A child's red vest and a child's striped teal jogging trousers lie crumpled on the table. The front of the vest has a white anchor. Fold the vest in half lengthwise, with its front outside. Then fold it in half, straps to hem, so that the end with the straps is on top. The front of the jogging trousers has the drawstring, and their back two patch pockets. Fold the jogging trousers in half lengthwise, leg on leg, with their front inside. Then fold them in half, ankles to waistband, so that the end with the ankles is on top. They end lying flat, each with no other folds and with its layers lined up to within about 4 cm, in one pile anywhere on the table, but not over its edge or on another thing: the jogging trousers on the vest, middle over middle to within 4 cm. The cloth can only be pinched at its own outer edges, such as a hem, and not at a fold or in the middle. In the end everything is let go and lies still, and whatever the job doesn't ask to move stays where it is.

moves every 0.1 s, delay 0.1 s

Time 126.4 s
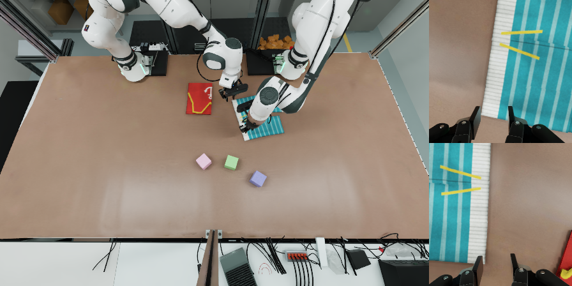C571 R524725395503600491405500469040e424597434 L546723342499600506594499533039e604581411

R509509508 L492514491502506502500
R505508508 L494512494502504501500
R504508509 L494512494502503501500
R504508509 L494512494502503502500
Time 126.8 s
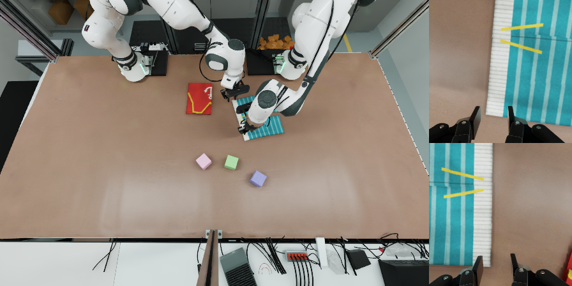C571 R525725396503600492404500471040e426599434 L545724341499600507595499530039e603583408

R504508508 L495512494
R504506506 L496510495
R503503502 L497507497
R502501500 L497502499
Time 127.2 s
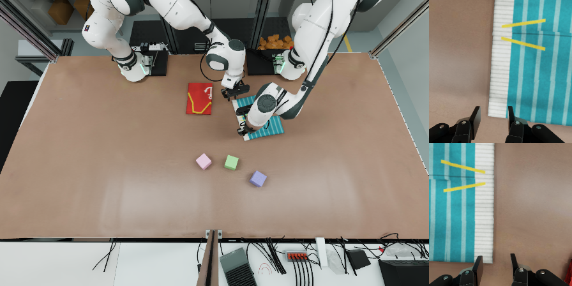C571 R526727398503600492404500471040e427599435 L544727340498600509596500528039e603585406

R501499498 L498498500
R500499498 L499496501
L500496501
L501497502
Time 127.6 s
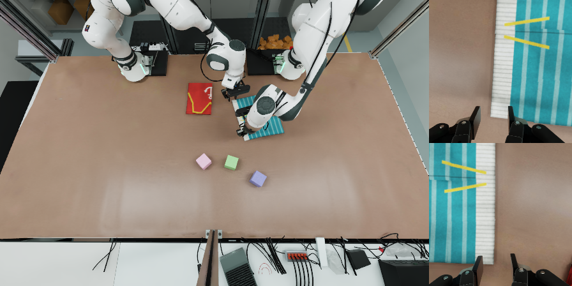C571 R526727397503600492404500471040e427600435 L543727339498600509596500528039e603585405

L501497502
L501497502
L501497502
L501497502
L501497502
L501497502
L502498502
L502499503
L502500503
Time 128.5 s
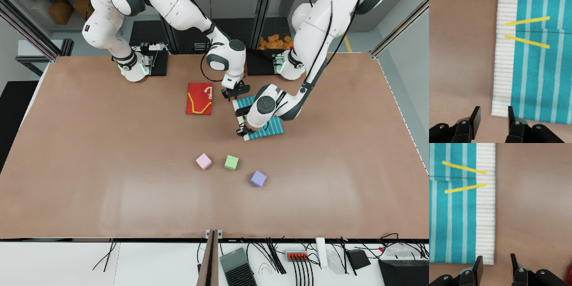C571 R526727397503600492404500471040e427600435 L543727339497600508596500528039e603585406

L501500502
L501500501
hold
hold
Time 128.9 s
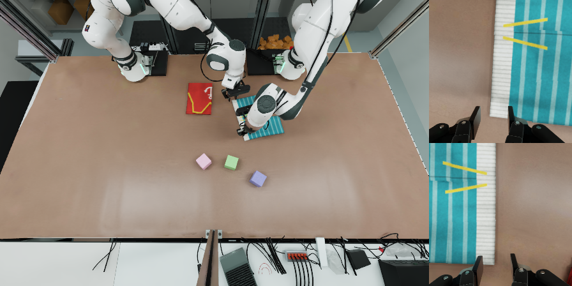C571 R526727397503600492404501471040e427600435 L544727340498600508596500528039e603585406

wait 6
R502503500500501500500 L498505500500501500500
R504508499500503500500 L498510500
R509517498500505500500 L498520500500504500500
R513526497499508500500 L498529500500506499500
R514530496499507500500 L498534499500507499500
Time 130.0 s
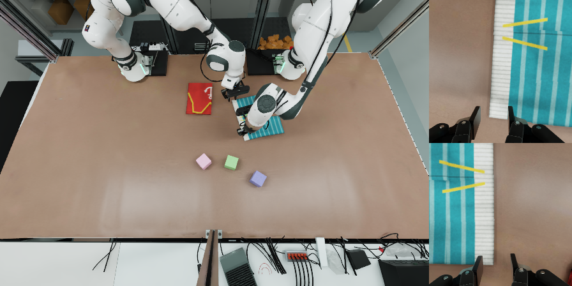C571 R526729398503600492403501474040e428601434 L544728341497600508596500527039e603585405

R515530495499506500500 L497536497500506499500
R514524495499503500494 L498532495500505499495
R513518495499502500494 L498526494499504499495
R512511495499502500460 L498519492499504499461
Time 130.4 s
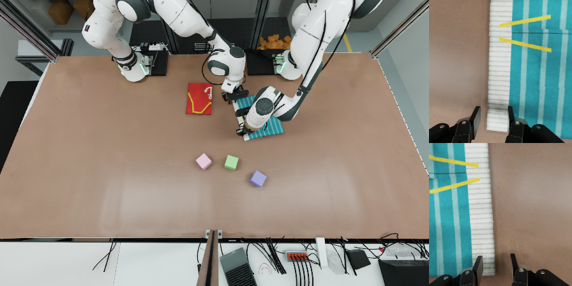C571 R527737397502600493402501478035e430605434 L544735342497600509597501526034e601588403

R510507495499501500465 L498515492499504499465
R509504495498501500466 L498512492499504499468
R507504496499501501480 L498511492499504499485
R507505496499501501487 L498511492499504498488
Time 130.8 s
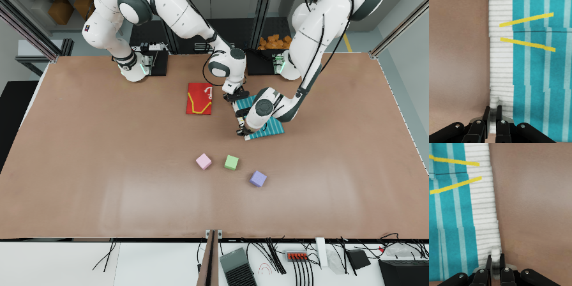C571 R528737397503600493402501478012e431607433 L544736342497600509597501525012e601589402

R507505496499501501487 L499511492499504498488
R505504496499501501488 L498511492500503499488
R503504497 L497509493
R499504500 L497506495
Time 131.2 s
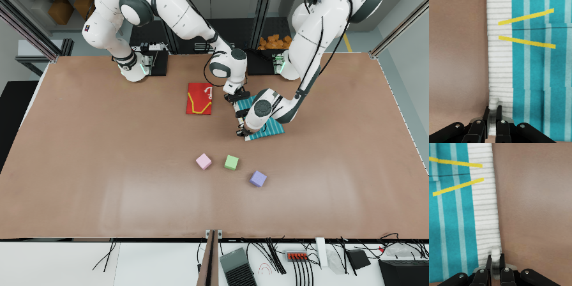C571 R530737396504600492402502479012e432608433 L543737340498600508597500522011e601590401

R498504502 L499505498
R497504503 L500505500
R496504502 L501505501
R496504502 L501505501
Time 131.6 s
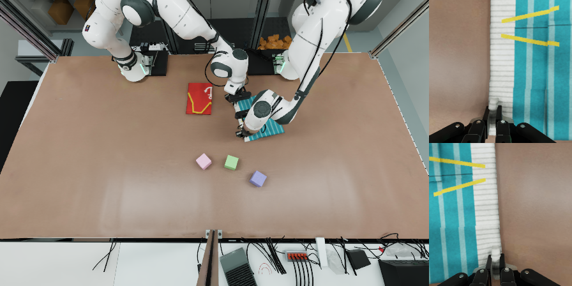C571 R531737396503600492402501479012e432609434 L543737340498600507598500522011e600590401

R496504502 L501505501
R496504502 L501505501
R496496502 L502497502501499499490
R495488502500498501490 L503490503
R493469504500496501490 L505469506501496499490
R491449505500493501490 L508449509501494499490
R486423507500487500490 L514424517501488499490
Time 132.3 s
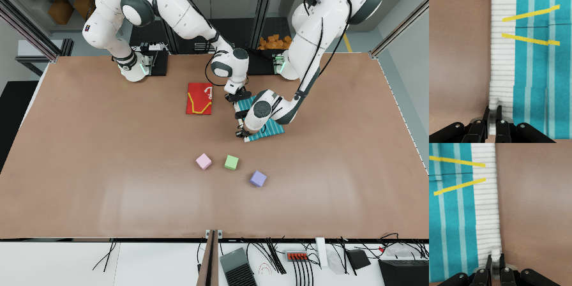C571 R531735396502600492402500479012e431606434 L543735339498600507597500523011e602588404

R480405508500482500490 L519403525502483500490
R469398511500475500490 L526394539502476500490
R459398513500470500490 L532394550502471500490
R452404512500466500490 L535400561502467500490
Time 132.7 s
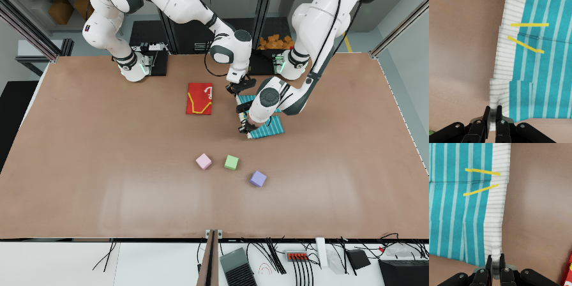C571 R529705398504600493410501457012e420592437 L546706342497600506590500544011e609576420

R447410509500463501490 L536407568501464501490
R446415507499462501490 L534412572501463501490
R448418506499462500490 L532416575501463501490
R452419507499463500490 L529418577501463501490
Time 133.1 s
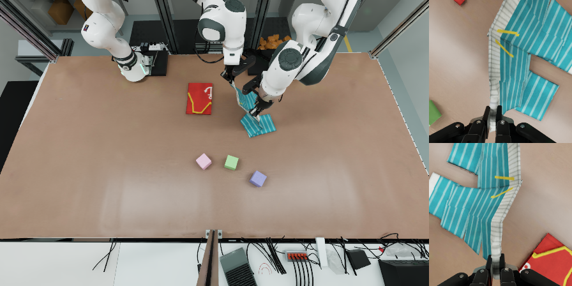C571 R520683399506600494427500431012e407580439 L552683355495600505573500569011e618567442

R455420508500463499490 L525420577501464501490
R459421509500465499490 L520423578500465501490
R462423509499466499490 L516425578500466501490
R466424511499469499490 L511427578500469502490
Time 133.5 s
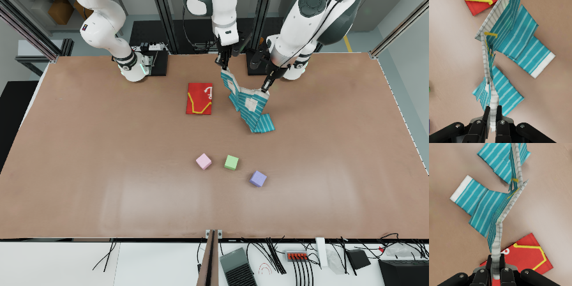C571 R509657402507600498458501409012e393572444 L557656375494600503542500591011e628567470

R471424514499471499490 L508428578500471502490
R476423518499474499490 L504429577500475502490
R479423520499477499490 L501428576500477502490
R481425527499480499490 L496430576501480502490
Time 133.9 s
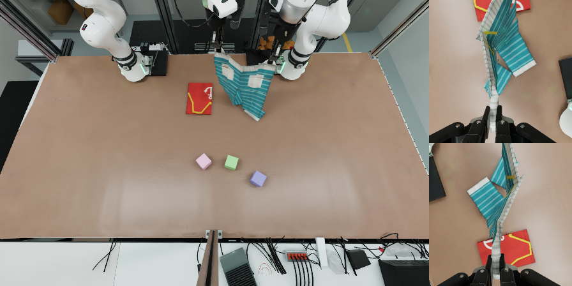C571 R504638407508600500479501402012e386569447 L558637391494600500521501598011e634572487

R481427531499482499490 L492432577501482502490
R478433540499485499490 L486438580501486502490
R474438547499488499490 L481443582502488502490
R466447556498490499490 L473453585502491502490
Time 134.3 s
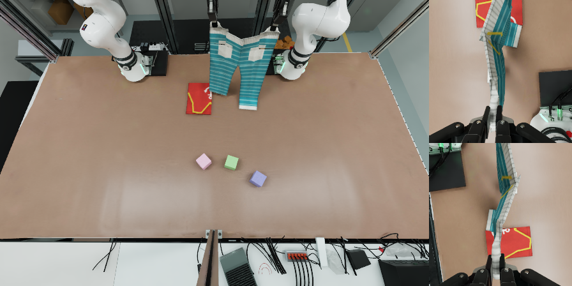C571 R499616421507600502495502400012e380567452 L553614414493600498505502600011e638578497

R459454562498492499490 L467460587502493501490
R452465568498494499490 L462472589502495501490
R448473571498497499490 L459480590502496500490
R445486574497499499490 L459489591502497500490
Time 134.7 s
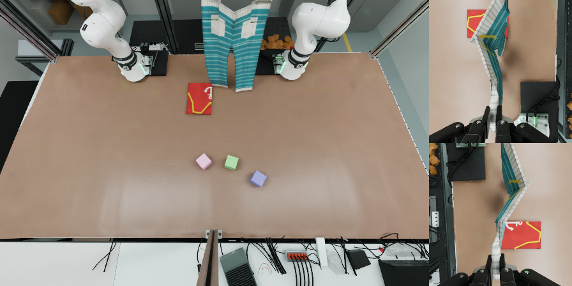C571 R490604439507600503502503400012e372566457 L543605435491600498502502600011e638580500

R443495576497501499490 L460494592502497500490
R444502579497502499490 L463499594503498499490
R446506579497502498490 L466501594503498499490
R453508579496502498490 L472502596503498499490
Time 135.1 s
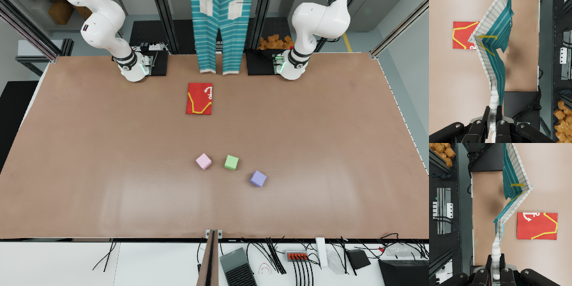C571 R477601466507600504503504400012e360566464 L530603461491600497501503600011e637581502

R458508579496502498490 L476503597503498499490
R466508580496503499490 L482503598503498498490
R472508581497503499490 L486503599503498498490
R479511581497503499490 L491506598504498498490
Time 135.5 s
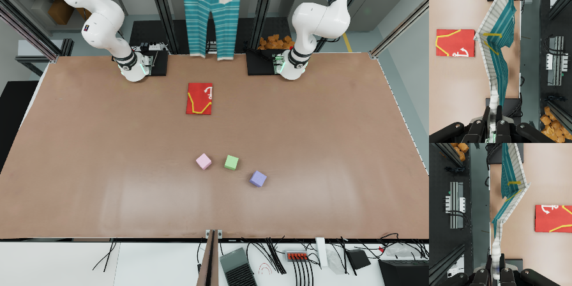C571 R468602494507600503504503400012e352567470 L522603489490599496501504600011e635583505

R485512580497503498490 L494509597504499497490
R492521572498502498490 L497522586504499497490
R499530565499502497490 L499533576503498496490
R504542537499502498490 L501546546503498496490
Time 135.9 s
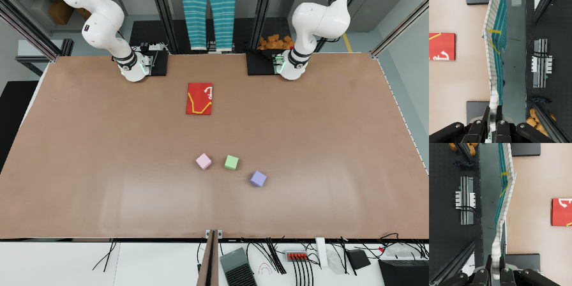C571 R462606518507600501503501400012e351568473 L520606516490599497502503600011e635585507

R507552512 L500555520503497498490
R507552473 L500553481502497499490
R506548446499502497490 L502552452502496500490
R504535421499501496490 L504542427502497500490
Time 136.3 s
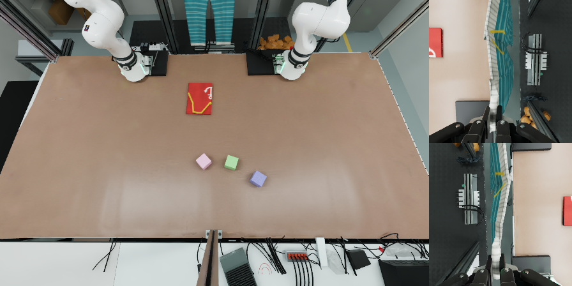C571 R464619520504600502502502400012e351568473 L519618518493600499502501600011e635586508

R501523406498501495490 L506532411
R497520401498501494490 L508529405
R495521403498500494490 L510531406498498502490
R495532406497500494490 L511541412497499501490
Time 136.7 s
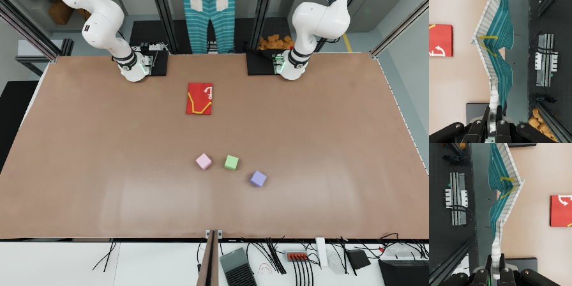C571 R466625494503600504501504400012e346569472 L518624491492600502500498600011e637585507

R495542408496500494490 L512549416497499501490
R495550408495500494490 L512556418
R495554406494499495490 L512558417
R493554405493499496490 L512558416
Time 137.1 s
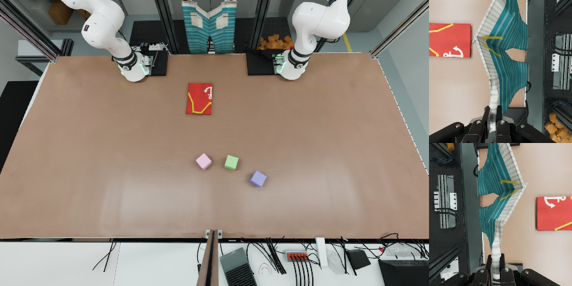C571 R466637470505600508500508400012e343569471 L519636467491600501500499600011e637584505

R493553403492499496490 L511558415
R493553405492499497490 L509557415
R494553406492498497490 L508558416
R495556409493498498490 L508560419
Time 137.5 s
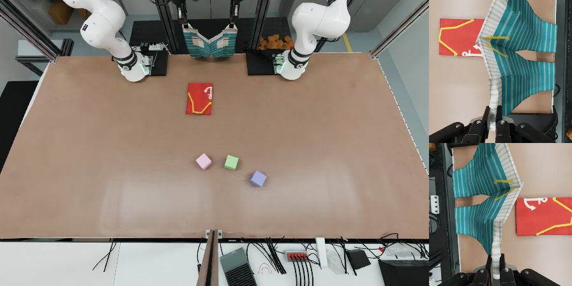C571 R466652445508599506499506400012e346569470 L520651441489599498500502600011e631581502

R496558411493497499490 L507563422502500497490
R496563414493497500490 L506567426502500497490
R496565417494497500490 L506570429502500497490
R496569421494497500490 L505573433502500498490
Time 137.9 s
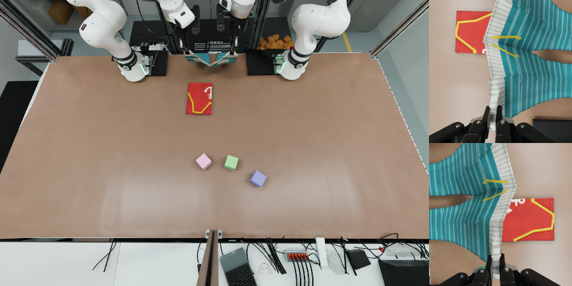C571 R466669421509599505498506400012e355567464 L520668417490599498500502600011e621575490

R496571424494496500490 L506576436502500498490
R495573427494496501490 L505578440503500498490
R495574430495496501490 L504580443504500499490
R496574434495495501490 L504574452505499499490
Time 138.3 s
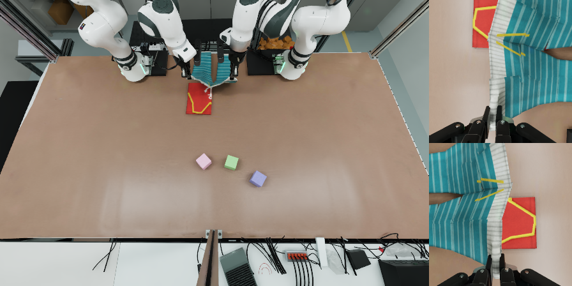C571 R465691401509599504497505400012e371566453 L522689396493600495501506600011e611569467

R497550452495495501490 L498559467506498502490
R500549453495495501490 L493552474507498504490
R501528468495495500490 L491540483507498504490
R501532465495494499490 L492546479507497503490
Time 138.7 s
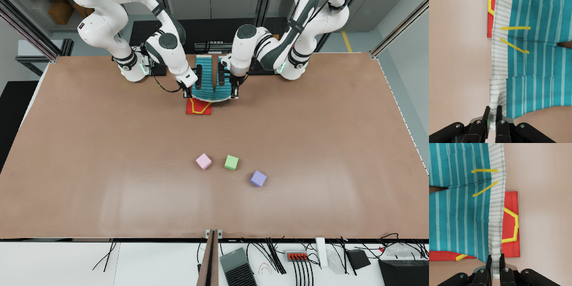C571 R465710387508600504496504400012e385570440 L523707383493600496501504600011e611571432

R499539461496494499490 L495553475506497502490
R498544460496494499490 L496556475504498501490
R499548461497495500490 L496555478503498500490
R500544468497495499490 L495547484502498500490
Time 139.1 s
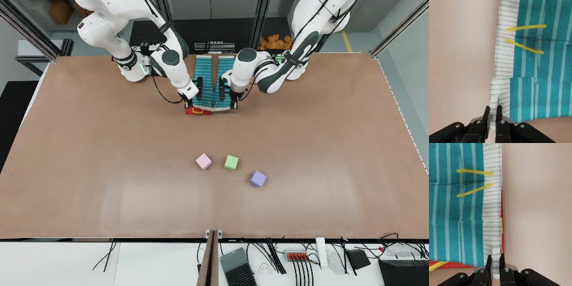C571 R464723378507600503497503400012e394576431 L523723375492600499501501600011e611579411

R502538475497495499490 L495538487
R503526483497495498528 L495526491500498500529
R503515488497495498528 L496516494500498500529
R502504492497495498528 L497506496499498500528
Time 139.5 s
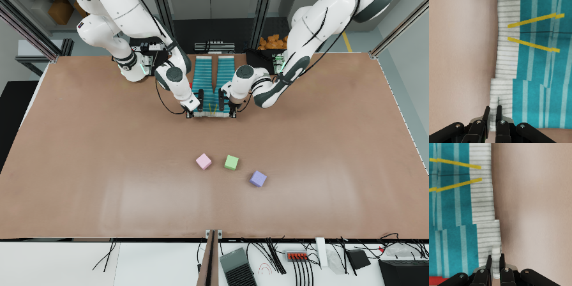C571 R464733373507600503497503400026e400581424 L523733372491600501501499600030e609586402

R501496494497496498520 L498500498499498500516
R500492496497496498508 L498497499
R499492497497496498500 L499496500
R498492497497496498500 L499496501
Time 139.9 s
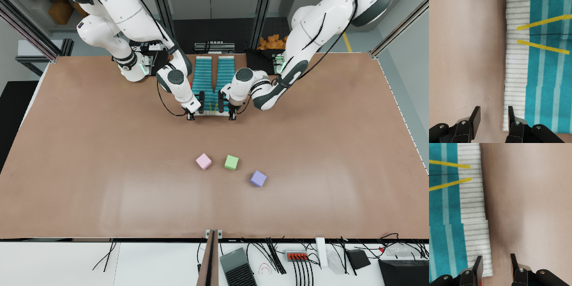C571 R465734373507600502497503400040e401582423 L522733371491600501501499600040e608587401

R498493497498496498500 L500497501
R497493498498496499500 L500497501
R496494500499497499500 L500497500
R497494502 L501497500
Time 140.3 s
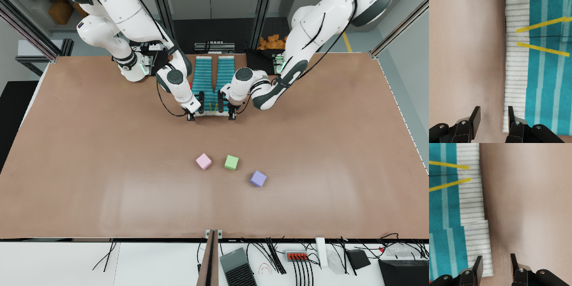C571 R465733371508600501500501400040e400582423 L522733372491600501499499600040e608587401

R497495504 L501497500
R497497504 L502497500
R497499503 L502497500
R498500502 L502497500
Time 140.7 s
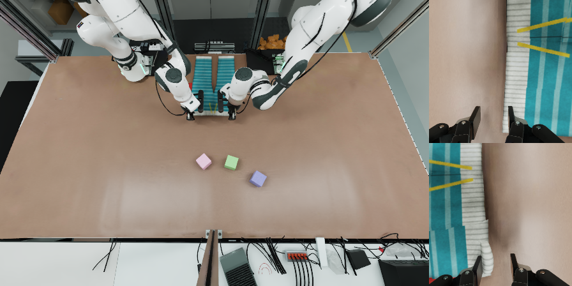C571 R465732372509600501501501400040e399581423 L522733372491600500499499600040e608587401

L502497500
L502497499
L503498499
L503498500
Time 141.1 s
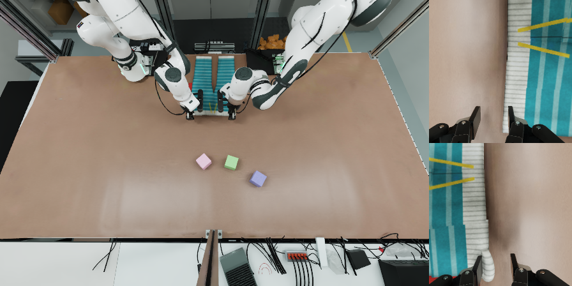C571 R464732372509600501501501400040e399581424 L521732371491600500499500600040e608587401

L503499501
L503500501
L503501502
L503501502
L503501502
L503501502
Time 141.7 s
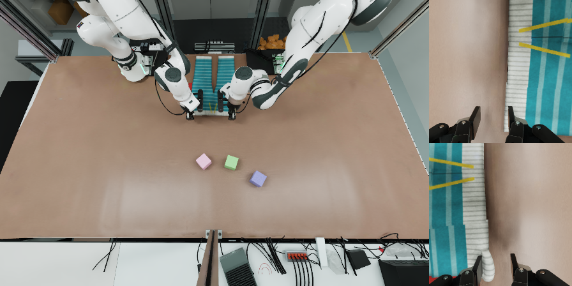C571 R464732372509600501501501400040e399581424 L522732371491600500499500600040e608587402

L502500501
hold
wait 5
R501495499 L501495500
R500489499 L501489500
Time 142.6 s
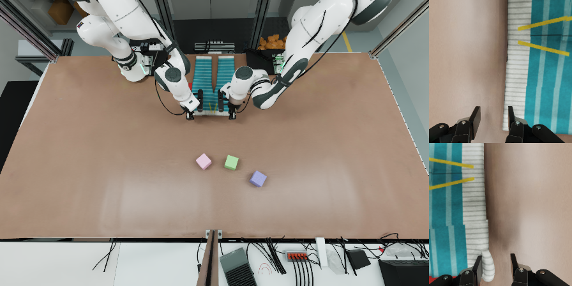C571 R464732372509600501501501400040e399580424 L522732371491600500499500600040e609586403

R502478500500502500500 L505477505500502499500
R503467501500504501500 L508467511500504499500
R510461505500510501500 L519464528501511499500
R517459508501516502500 L530464542500517499500
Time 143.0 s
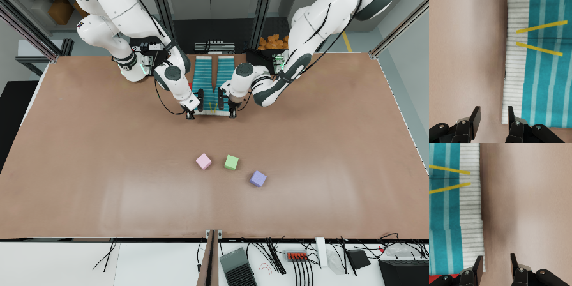C571 R467725371510599499495500400040e397579426 L524724376492600501504499600040e612580409

R529469513501523503500 L544474561499524498500
R538480515502528504500 L546482564498526498500
R529491513502521503500 L542492553497522499500
R533498511502523503500 L542497554495525499500
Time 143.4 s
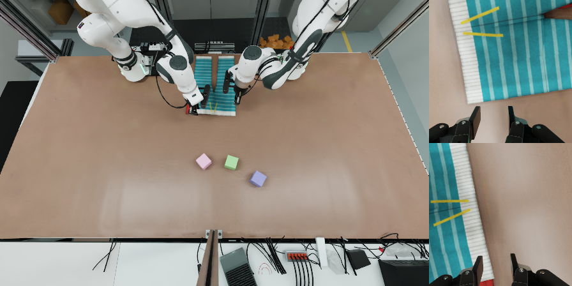C571 R477717374509600498471501404040e398578429 L536719396495600506527496596040e617572423

R536504508502527504500 L539499558495529500500
R543507508502532505500 L531498571496535501500e545494511
R549508509502534505500 L524495586497541504500e556499495
R553509510502534504500 L510491596499543506500e554502488
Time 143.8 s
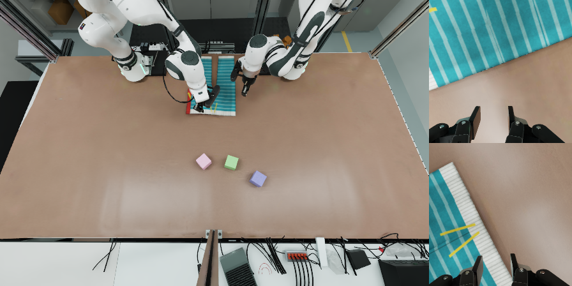C571 R487718377507600497446502416040e403580430 L551724411506600501549497587040e619568433

R553510509502534504500 L493485602503541509500
R552511508502534504500 L473481598505538511500
R552512508502535504500 L463481591505536511500
R553513509502535504500 L452484590504537510500
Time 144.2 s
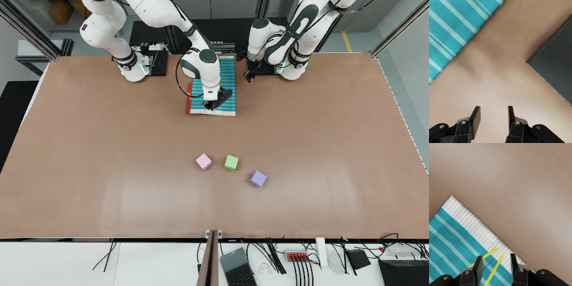C571 R503720379504600497417502444040e414588431 L557726443507600499581494558040e622567435

R554513510503536503500 L445488592503538509500
R555514512503536503500 L437492595503538508500e449499541
R556515513504536502500 L430496591501538508500e445500580
R553516513504533502500 L424499582500536508500e455504619
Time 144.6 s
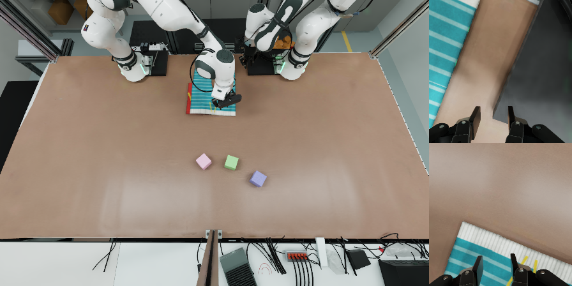C571 R518723381502600496403501477040e423597431 L553726469509600503595491529040e614567445

R549516513504529501500 L419500578498536509500e467511636
R539514512504522501500 L423500566497531511500e479515624
R530511511503517501500 L428498559497527511500e487517605
R520506510503511501500 L440496546497520510500e493516574
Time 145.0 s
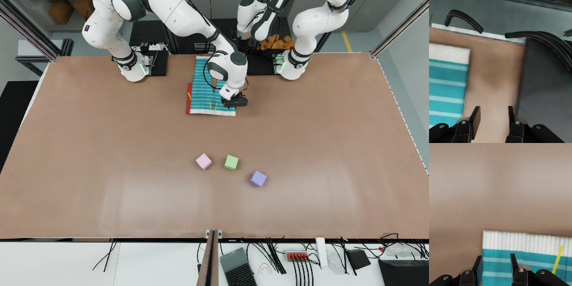C571 R528727382501600497400501499040e430605431 L543729483507600500600493505040e607569466

R512503509503506501500 L453493532498513509500
R507500510503503501500 L462488523501508507500
R504500511503502501500 L466483522505505506500
R504500511503502501500 L469481524507504506500
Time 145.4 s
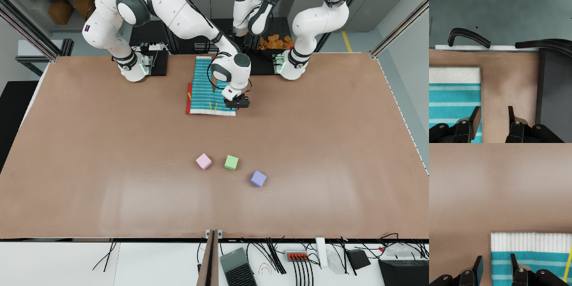C571 R529727382501600498400501502040e431608432 L539731484505600494600495499040e605572479

R503500512503502501500 L469481525507503506500
R503501510 L474483522506503505500
R503501506 L483487516505502504500
R502502503 L494492510503501502500
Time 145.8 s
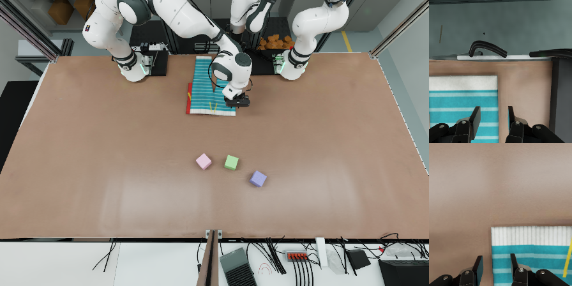C571 R530727385501600500400501503040e432609432 L531727489500600497600500496040e605572479

L502496506
R499501498 L505498504
R499500498 L505499502
L505500500
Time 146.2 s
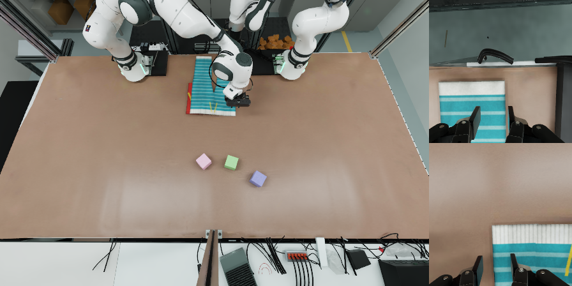C571 R530727384500600500400500503040e432609433 L531726491500600499600500496040e606572478

L505501498
L504501498
L503501499
hold
